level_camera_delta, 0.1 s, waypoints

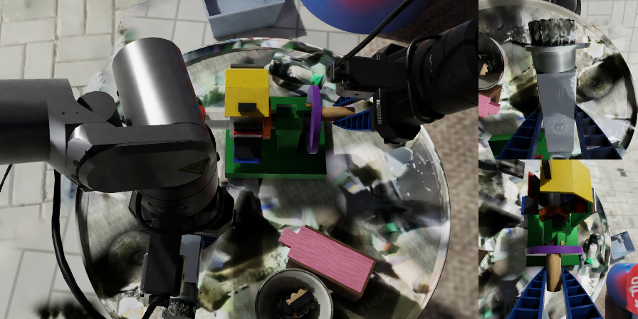R 145 653 360, -52 83 18, 1 -21 98, 20. L -68 680 190, -2 99 -13, -100 -1 8, 41. Camera 797, 0 91 41, 100 0 0

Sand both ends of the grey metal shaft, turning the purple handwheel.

R500500500500501501480 L536483493500499500459
